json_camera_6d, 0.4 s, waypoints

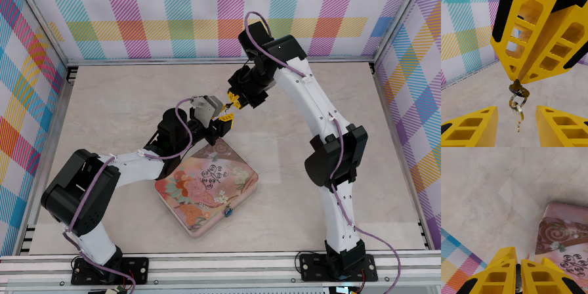R 40 -125 901, -42 32 85, 60 80 -1, 4. L 15 -95 919, 76 -50 41, 64 66 -39, 32. Camera 943, -1 -49 -87
{"right": {"position": [0.040, -0.125, 0.901], "rotation": [0.685, -0.503, 0.527, 0.599, 0.801, -0.013], "gripper": 0.004}, "left": {"position": [0.015, -0.095, 0.919], "rotation": [0.077, -0.560, -0.825, 0.642, 0.661, -0.389], "gripper": 0.032}}

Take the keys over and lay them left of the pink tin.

{"right": {"position": [0.041, -0.126, 0.899], "rotation": [0.684, -0.506, 0.525, 0.597, 0.802, -0.004], "gripper": 0.000}, "left": {"position": [0.015, -0.095, 0.919], "rotation": [0.074, -0.559, -0.826, 0.642, 0.661, -0.390], "gripper": 0.027}}
